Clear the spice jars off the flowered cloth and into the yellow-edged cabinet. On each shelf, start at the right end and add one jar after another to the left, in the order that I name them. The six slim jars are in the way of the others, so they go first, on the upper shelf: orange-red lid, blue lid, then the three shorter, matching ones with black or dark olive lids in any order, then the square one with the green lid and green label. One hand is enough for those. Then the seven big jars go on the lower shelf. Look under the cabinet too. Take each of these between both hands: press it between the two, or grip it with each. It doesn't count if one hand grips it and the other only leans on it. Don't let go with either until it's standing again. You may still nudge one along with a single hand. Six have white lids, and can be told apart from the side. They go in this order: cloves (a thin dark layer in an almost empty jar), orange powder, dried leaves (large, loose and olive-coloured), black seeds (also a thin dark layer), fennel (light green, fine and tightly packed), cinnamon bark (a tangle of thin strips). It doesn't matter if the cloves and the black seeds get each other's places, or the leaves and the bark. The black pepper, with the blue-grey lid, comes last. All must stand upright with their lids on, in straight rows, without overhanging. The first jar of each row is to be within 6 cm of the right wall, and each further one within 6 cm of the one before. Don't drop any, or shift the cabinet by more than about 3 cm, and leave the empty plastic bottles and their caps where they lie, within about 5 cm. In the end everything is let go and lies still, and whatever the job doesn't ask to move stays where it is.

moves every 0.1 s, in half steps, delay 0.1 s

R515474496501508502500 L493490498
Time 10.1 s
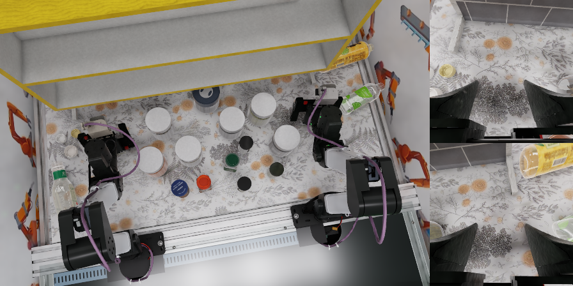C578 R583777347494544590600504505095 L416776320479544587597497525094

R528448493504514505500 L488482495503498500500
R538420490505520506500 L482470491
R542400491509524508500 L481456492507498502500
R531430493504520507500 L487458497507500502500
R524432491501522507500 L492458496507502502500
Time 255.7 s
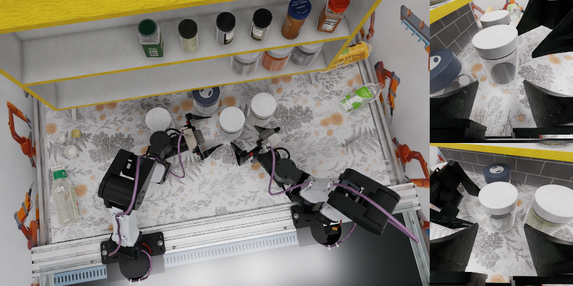C578 R525763315440512579580507559091 L505770320592504540538516409094

R469478523506496511500 L529544504491498502500
R474482522506498508500 L523550502490498503500
R477484516506496508500 L520546499490498503500
R479482512506496508500 L517540502490498503500
R480482514505496506500 L518538503491498502500
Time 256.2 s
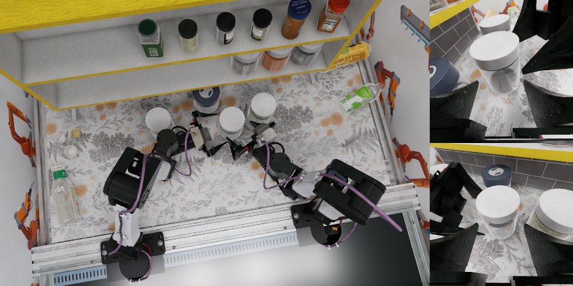C578 R521763319440511579580507559091 L510770322592503540539517409094

R479480515505496506500 L520542502490500503500
R479482515504496505500 L518544500490500503500
R480488514 L520544499490500503500
R480492514 L520542499490498503500
R480494514 L520544499488500505500
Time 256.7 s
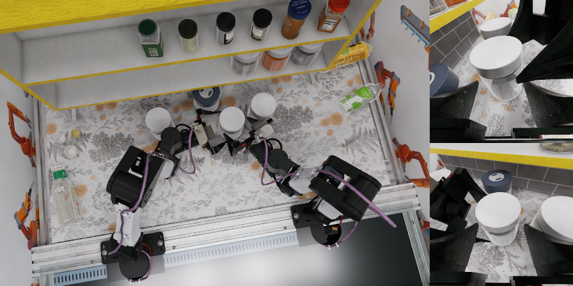C578 R519762322440509579580508560091 L513769324592502540539518410094

R484496508 L514544499488500505500
R487494503 L509544498490500503500
R490496500 L505546493490498503500
R492496499 L505546493490500503500
R492496499 L505540493491500505500
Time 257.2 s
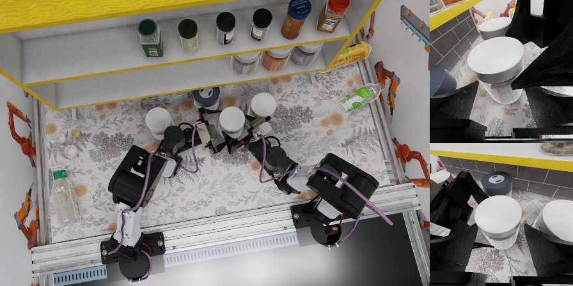C578 R518762323440508579580508560091 L514770324592503540539517410094

R492496499 L505540491493500504500
R493498501 L504534492493500504500
R494500499 L503520495
L502506499
hold
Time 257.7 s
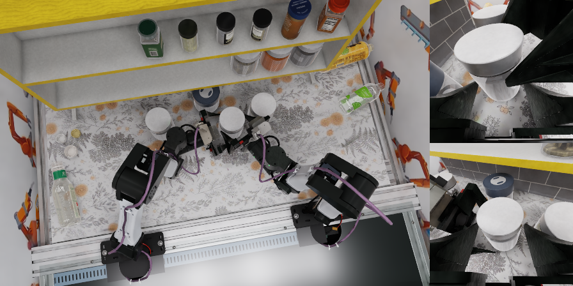C578 R517761323439508579579509561091 L515775323591506540539514409094

hold
hold
R500500500500500500475 L500500500502500499473
R500500500500500500475 L500500500502500499473
R500500500500500500484 L500498500502500499483
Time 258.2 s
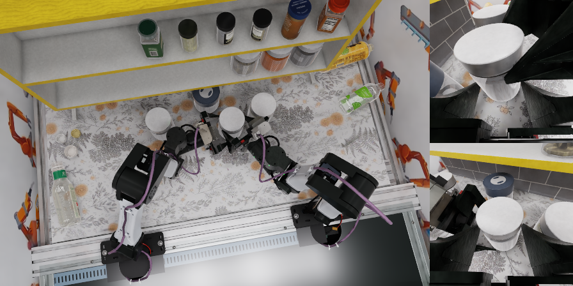C578 R517761323439508579579509561082 L515775323591506540539514409083

R500500500500500500486 L500498500500500500485
R500500500500500500486 L500498500500500500485
R500500500500500500486 L500498500500500500485
R502478499 L500480500
R502458499 L499460498
R497432484501498502490 L496434485500498500490
R494408471507496505490 L490408472502496499490
R483392444516492513490 L476394445505490496490
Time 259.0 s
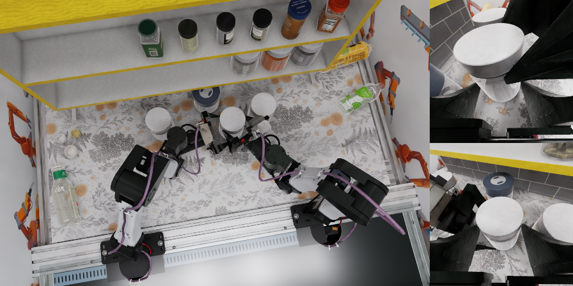C578 R517758322439511578579508561081 L516772322591506540539513409083

R472392422521488519490 L466394424505486493490
R472380440527488524490 L462380441507486489490
R478364467531490529490 L468364467507488484490
R477346498536492535490 L469346500511490478490
R472336513539490538490 L462336513514490476490
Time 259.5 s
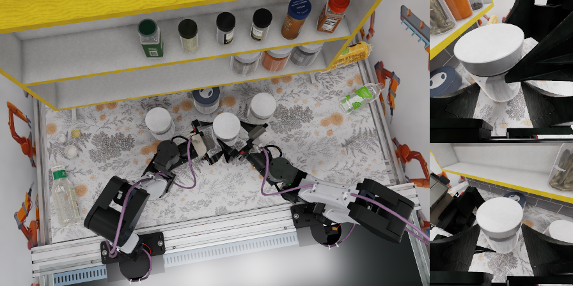C578 R512741313433497574574508567081 L510755313587505548547513413083

R456340531530488530490 L449342532513490481490
R443346547520484525490 L440346547513490487490
R446378547511486517490 L446380547511494491490
R458418534505486512490 L458418534509496495490
R470452520499488508490 L471452518504498499490
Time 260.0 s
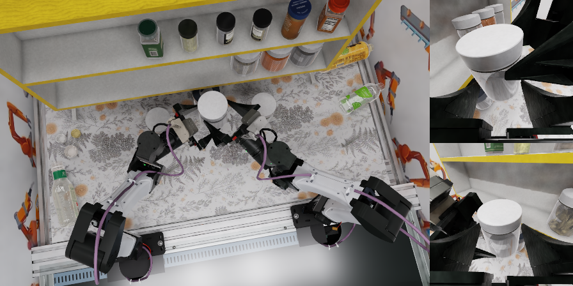C578 R502720321429482568568505573081 L500734321583496556556513418083

R477462513498490510490 L476462515
R479462512500492510490 L480460511506500501490
R482458510502492509490 L482458510508500501490
R484458508502492509490 L485458510510500500490
R485458507502492509490 L485456510511500501490
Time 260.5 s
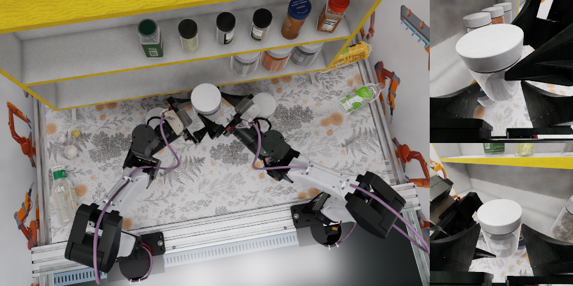C578 R498719325426485566566506575081 L496733325581498558558509419082

R485458507503494510490 L485458510511502501490
R487460506503494510490 L487460506511502501490
R490462500503494510490 L490462503511502501490
R493464498503496510490 L494462499511504501490
R496464495503496510490 L496462498513504500490
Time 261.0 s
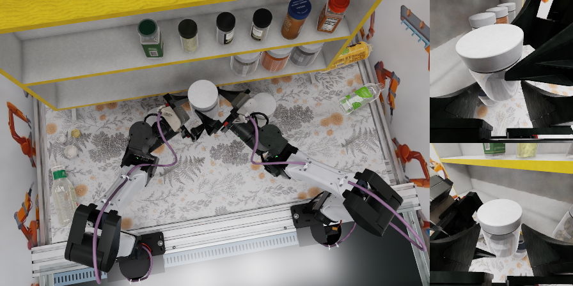C578 R497718327425486565565507576081 L495732327580498560560509420082

R496464495503496510490 L496462498514504501490
R496464495505496509490 L496462498514504501490
R496464495505496509490 L496462498513504500490
R496466495505496509490 L497466497513504500490
R498472494505496509490 L498472494510502500490
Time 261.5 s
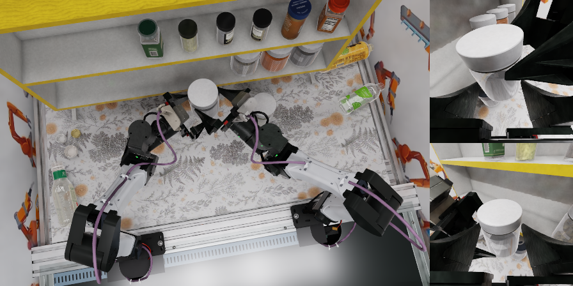C578 R496717328425485565565507576081 L494731327581498559559510420082

R499478493504496507490 L501478494508502501490
R499484493502498506490 L502484493507502499490
R501488494 L503488495
R502490496 L505490496
R503492497 L505490496
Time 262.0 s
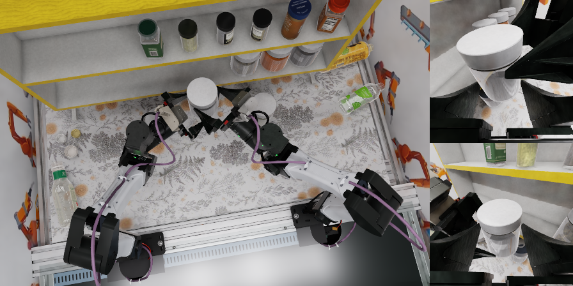C578 R496715328425483564564507577081 L493729327580497559559512420082

R503492497 L505492496
R502492499 L503492497
R502494499 L502494499
R502494499 L502494499
R502496499 L502494499
hold
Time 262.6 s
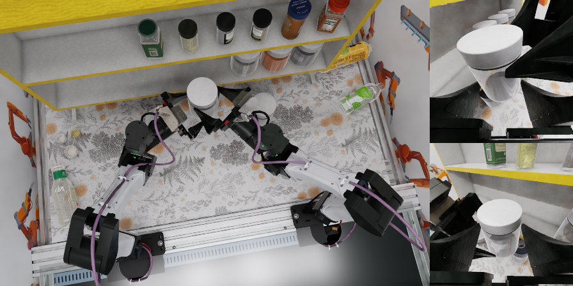C578 R496714328425482564564508577081 L493728327581496559559513420082

hold
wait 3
R497504521 L497504521
R491508543 L493508545
R487514563 L489516566
R483532576 L491532577
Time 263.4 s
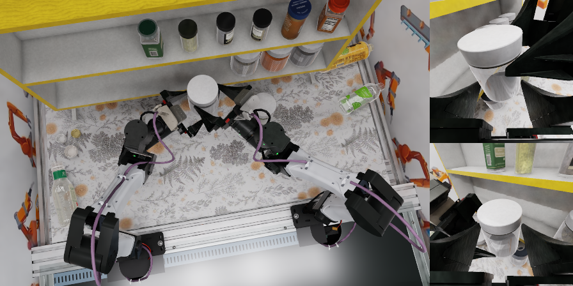C578 R496712330425480563563507577081 L493726329581493558559516421082

R479548579 L489550579491500502490
R480550573495500497490 L488552574491500502490
R485542554 L490544557491500502490
R487536547 L492540550493500501490
R487534544 L493536545493498501490
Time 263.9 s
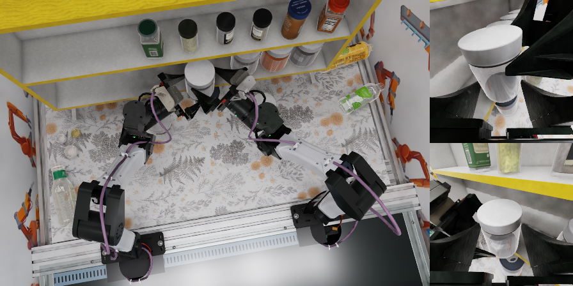C578 R494715342425479563563508577081 L491729342581493558558516420082

R486534545 L492536548493498501490
R487538541496500495490 L491540543491498502490
R490538532495500497490 L495540535491500502490
R491542523493500495490 L498546525490500503490
R492548519492500494490 L497550521488498505490
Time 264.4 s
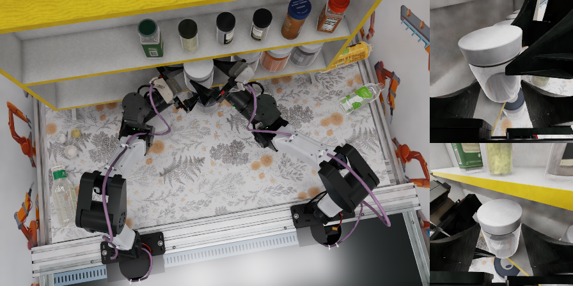C578 R493716348425478563563508577081 L490729347581492558558517421082

R491552518492500491490 L497554518488498505490
R491556518492500491490 L497560518487498506490
R491560518491500489490 L498562520487498506490
R490556516492500491490 L497558518487498506490
R491552515494500489490 L498554517489498506490
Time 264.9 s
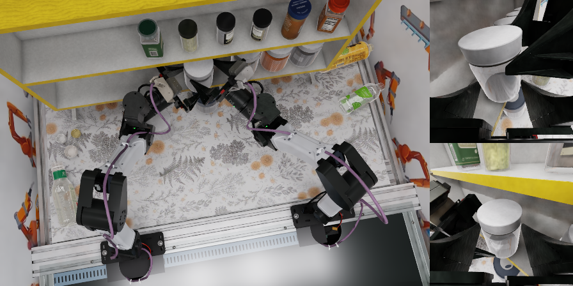C578 R493717349425479563563509577081 L490731348581493558558516420082

R493548514494502489490 L497550515489498506490
R494548515494502489490 L499550514489498506490
R494548515494502489490 L499550514489498506490
R494548515494502489490 L499550514489498506490
R495542512495502491490 L497546513489500506490
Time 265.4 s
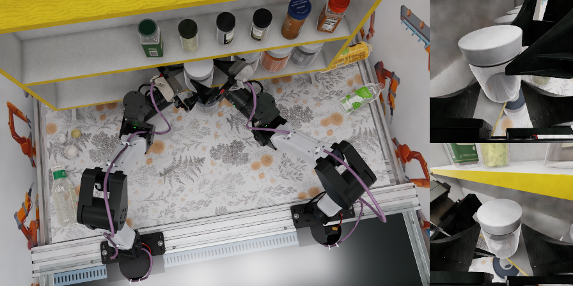C578 R493719349425480563563509577081 L490733349581494558558516420082

R496530508496502493490 L499532508493500504490
R498520504498500494490 L501522504493500504490
R498520501498500494490 L500522500493498504490
R497520500498500494490 L500522500491498502490
R497520500496500495490 L500522500493498501490
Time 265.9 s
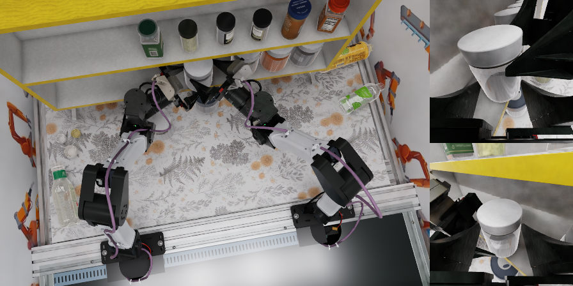C578 R493721351425481564563509577081 L489735350581496558558516420082

R498520501496500495490 L500522500493498501490
R497518500496500495490 L500522500493498501490
R497518500496500495490 L500520500493498501490
R497518500496500495490 L499520498493498501490
R500518500496500495490 L500520500493500501490
R499518498496500495490 L500520497493500501490
R500518500496500495490 L500520497493500501490
R500516500496500495490 L500520497493500501490
R500508500497500497490 L500502497494500499490
R500498500500500500490 L500484497496500495490
R500496500500500500514 L500484497496500495507
R499494498500500500511 L500486497
R516494484500500500509 L500486497
R537472470505502506500 L502486496
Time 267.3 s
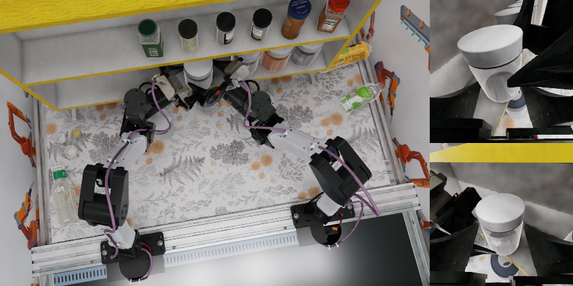C578 R492724350424485564563509577092 L489735350581496558558516420082

R559462449506502508500 L502484496
R573456432506502508500 L502484496
R568446434509500508500 L500484497
R565436434510500510500 L504484499497490497500
R566426433513502513500 L510484502499480496500
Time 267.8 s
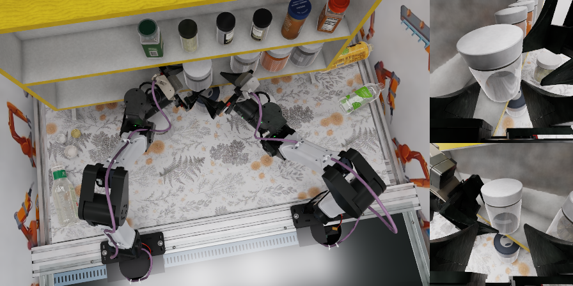C578 R500727342424489564563509577091 L489735350581496559559515420083

R565426434513502513500 L510484502500474497500
R548428455514502514500 L513488510503466497500
R532438479513504513500 L511490517504458499500
R521452491512504511500 L515492524504458499500
R519456492512504511500 L510494528504462499500
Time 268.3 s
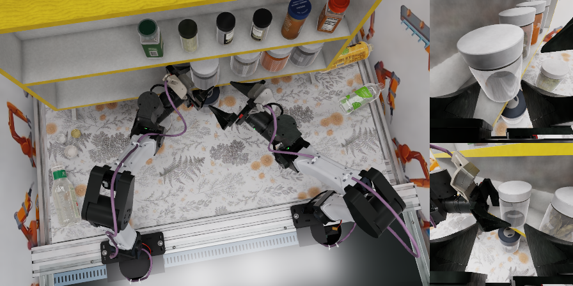C578 R506723334423488563562509578091 L495735352572497570570512429082

R519452492512504511500 L503496529506468501500
R519452492512504511500 L498496533506472501500
R519450492513504513500 L494496531506478501500
R515454496512504511500 L493498529506484501500
R510468500509504508500 L492498528506486501500
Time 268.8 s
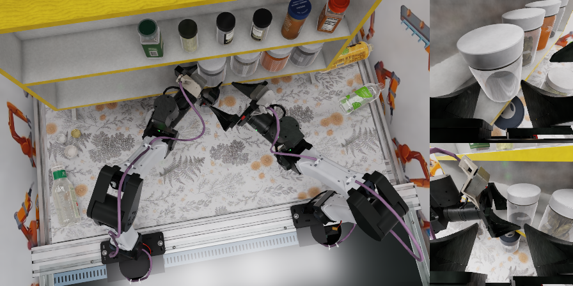C578 R508721332424485563562509578091 L500735355562497579578512439082

R505484503504504505500 L496500529506488501500
R504492505 L498502530506488501500
R504496505 L499502527506488501500
R504496505 L495502522506490501500
R503498503 L491502518504492502500
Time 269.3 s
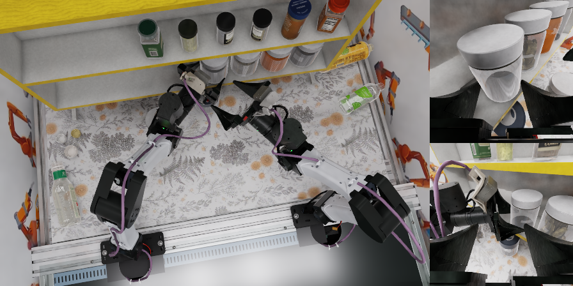C578 R508718332424482563563508578091 L501735357559496581581512442082

L489502515504494502500
L489502515504494502500
L489502515504494502500
L489502515504494502500
L489502512504494502500
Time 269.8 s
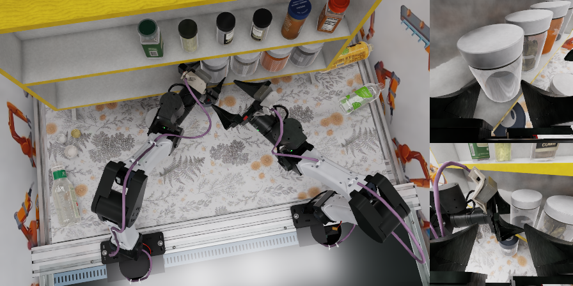C578 R508718332425482564563508577091 L502735358558496581581512442082

L489502512504494502500
L489502512504494502500
L488502510504494502500
L489502509504494502500
L488502507503494503500
L489502506503494503500
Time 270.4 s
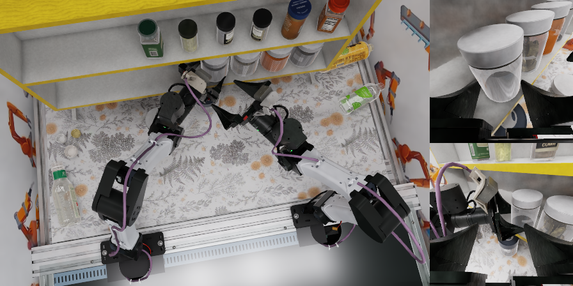C578 R508718332425482564563508577091 L502735358558495581581512443082

L489504506
L491502505
L493504504
L496502501
L497504500
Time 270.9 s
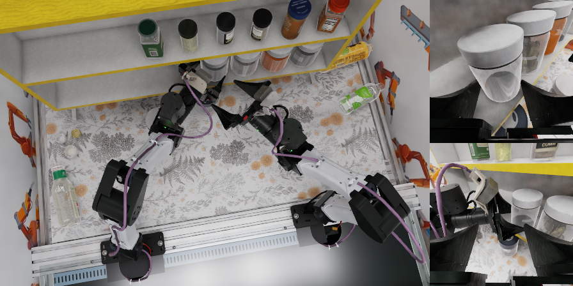C578 R508718332425482564563508577091 L501735359557495582582513444082

L502498493500500500514
L508494488500500500512
L496488467499502498508
R500498500 L482472447502504496500
R502494499 L469470427502506496500
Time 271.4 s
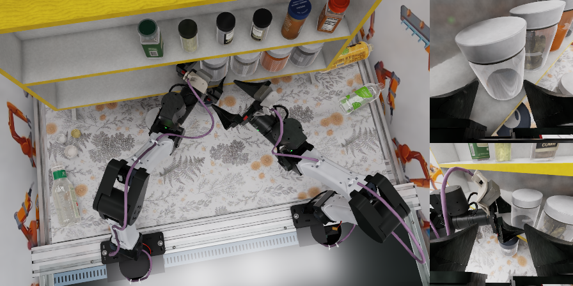C578 R508718332425482564563508577091 L500737359554497584583515447094

R506492498501498502500 L463466417502508496500
R520470489503496503500 L464462418506508495500
R532452479504492505500 L459450425511510494500
R542440473504490505500 L471426443521510491500
R541444469501486504500 L482424456524512491500
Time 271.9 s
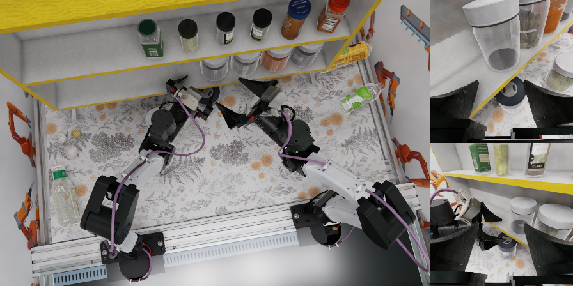C578 R513709331427475563564507577091 L491741347552503585584517448094

R534462469496484501500 L496424464526514491500
R532472473493482498500 L508420462528516490500
R535472474493482498500 L514416460530516489500
R539464475494480499500 L518412459532518489500
R538486487496484498500 L541408443531522487500
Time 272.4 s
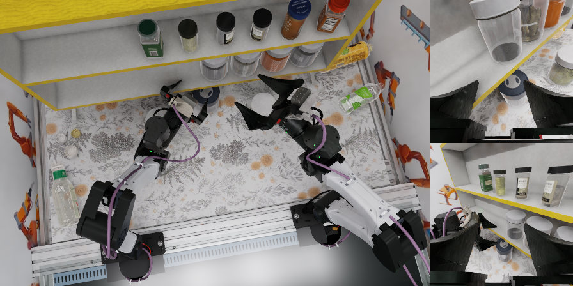C578 R524696326426467559561506579091 L487742344551501586584522450094

R537510498497486497500 L565404428533526486500
R535536508498488494500 L584402416533528483500
R522542505495488494500 L571402429532524482500
R517556504495488491500 L563416438526522481500
R516566507495490488500 L558430442522520479500
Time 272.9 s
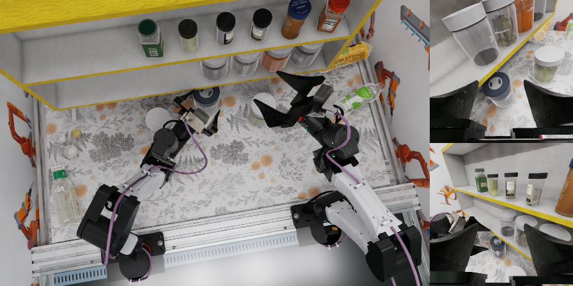C578 R534695328426466557560504580091 L498741335560498580578526443094

R524584517494494487500 L573442435519522479500
R517576517493494488500 L564446442518522480500
R516582513491492486500 L560466451512520480500
R520586509491492486500 L558490457508518481500
R527600511490494485500 L567508453502520483500
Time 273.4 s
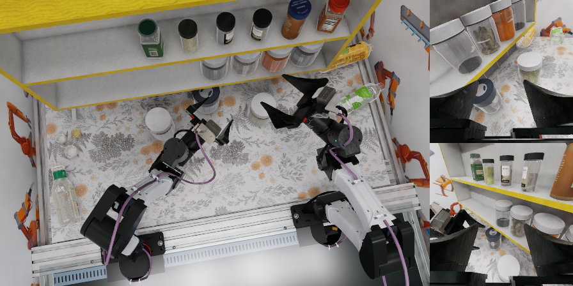C578 R540705330424470557560501580091 L508741328566494575574526437094

R518586509489494486500 L557496456503520482500
R517586502489492486500 L550490464503518482500
R519586495490492485500 L548490471502516480500
R527604496489494483500 L558504470499516480500
R519590495487494485500 L552492472501516479500
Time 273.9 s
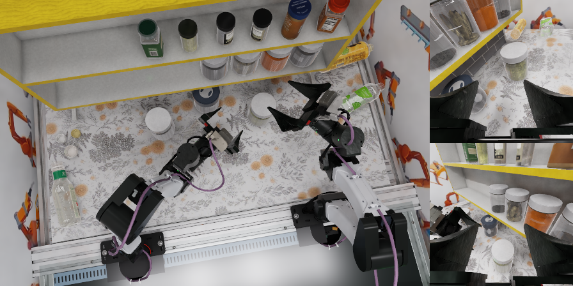C578 R547719331422478559560501580091 L517754323571500571569525432094

R514590491487492485500 L548484486502514477500
R511592488487492485500 L546474499504512476500
R515612490482494484500 L552480504502512475500
R511596491483494486500 L548470499504514476500
R505590491484494487500 L545472502505514475500
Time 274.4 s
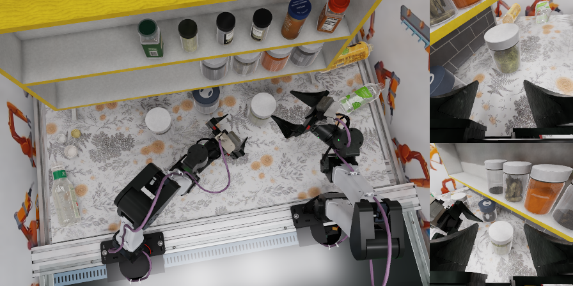C578 R551734330421489560560503580091 L522767323572507569566522428094

R502584490486494486500 L543466506505514475500
R502590490481496487500 L543468509505514475500
R502578490484496490500 L537462504505512475500
R501570492485496491500 L534456503507512474500
R501564492485496491500 L532450505507512474500
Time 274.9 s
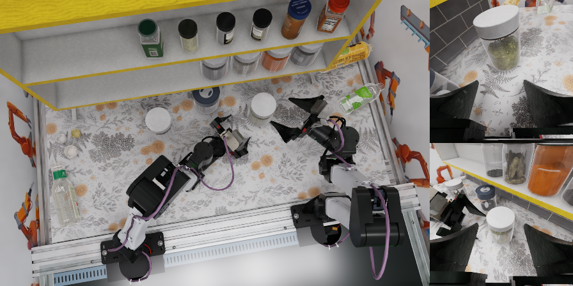C578 R552746329420497560560505580091 L525775325572510568566520427094

R501556492488496492500 L534448506508512475500
R501550492489496493500 L532446505508514475500
R500552490486496493500 L533446502508514475500
R500550490488496495500 L530450499507514476500
R497548490488496495500 L530454496505514478500
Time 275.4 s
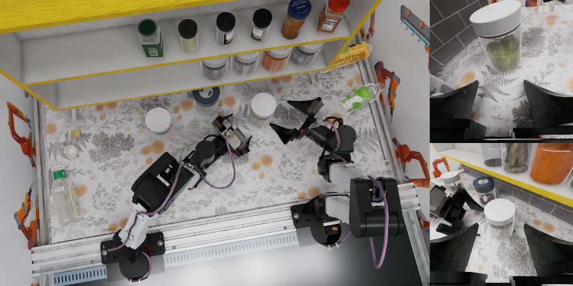C578 R552751329420501560560505579091 L526777327572509569566519428094

R498552488486496496500 L529458497503514479500
R498544488488496495500 L527458496503514479500
R500536490491496495500 L526458494503514482500
R497530490492496496500 L524458491503514482500
R497530490490496498500 L524458491503514482500
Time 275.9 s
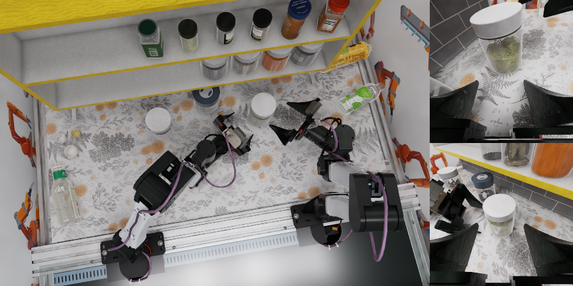C578 R552754329420504560561506579091 L527777328572507569567518428094

R497530490489496499500 L524458491503514482500
R498530491489498499500 L524458491503514482500
R498526491490496498500 L522458492504514483500
R498516491494496499500 L517460496506510485500
R498510494 L512468498504508489500
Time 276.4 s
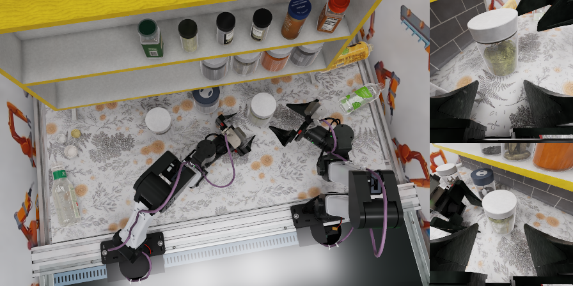C578 R552757329420506560560508579091 L529776327575505565564515425094

R498510494 L504478499505504493500
R497504497 L501486502
L498490501
L498494501
L497496503
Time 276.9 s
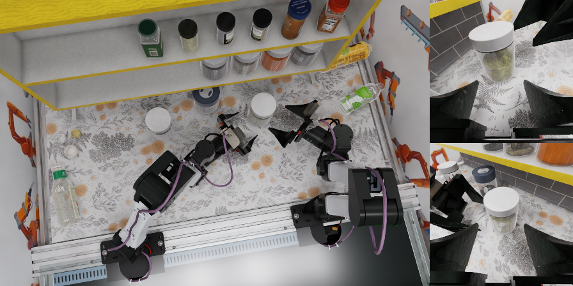C578 R552758328419507559559509580091 L531773326578500563563514423094

L497498503
hold
hold
hold
hold
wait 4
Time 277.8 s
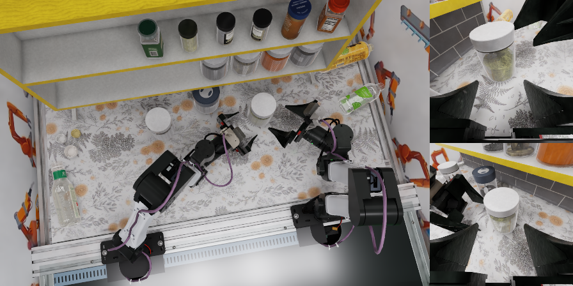C578 R552758328419507559559509580091 L530773326577500563563514423094

R488504510 L513504513
R472510520 L526510522
R477508522 L525510521
R477496532506506501500 L525534518494498505500
R481486544510510500500 L520564512488498510500
R483484540508508501500 L518568509486498511500
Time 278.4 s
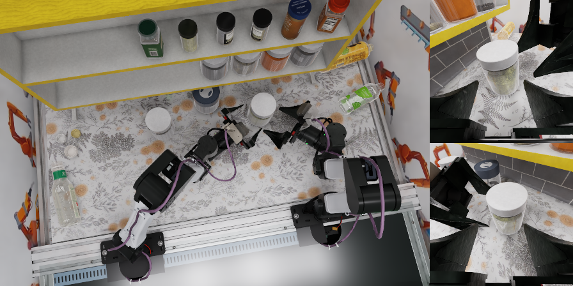C578 R548762328417510556556511582091 L534766331577493563563515424094

R489484537507508502500 L515564506488498510500
R494484534507508502500 L514558504488498510500
R488484533507508502500 L518554506489498509500
R487484531504508502500 L518554506489500509500
R486484530504508502500 L519554505489500509500
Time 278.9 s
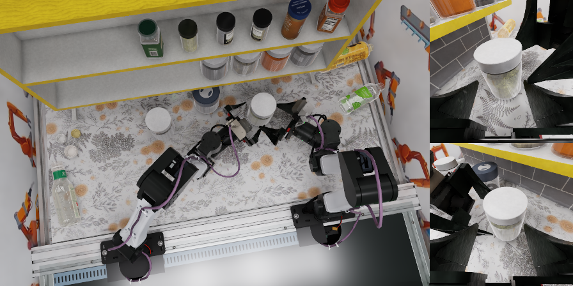C578 R545762331418509556557509582091 L536768334577495564563515424094

R486488530503506503500 L521552503491500508500
R486492530501506502500 L520552502491500508500
R486494527501506502500 L521550501491500508500
R489492522 L517546499491500508500
R491492518 L515544496491498508500
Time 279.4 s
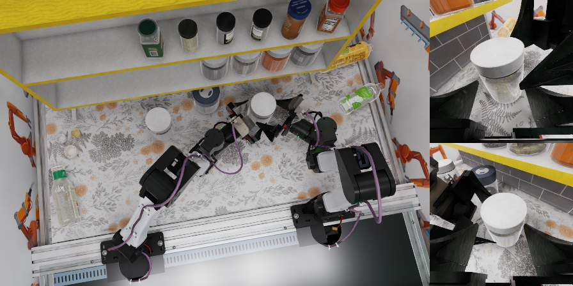C578 R543762334419508557558508581091 L538770336577496563563515424094

R494494515 L513542494491498505500
R496494514 L513540494491498505500
R496494514 L512540493491500505500
R496492514 L512538493491500505500
R496494511 L509536492494500505500
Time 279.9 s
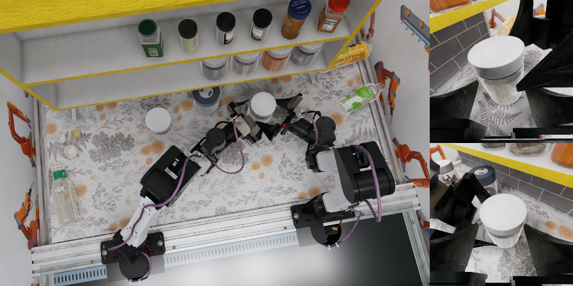C578 R542762334419508558558508581091 L539771336577497564563515424094

R499496508 L503532495494500505500
R502500506 L500520497
R504500505 L498508501
hold
hold
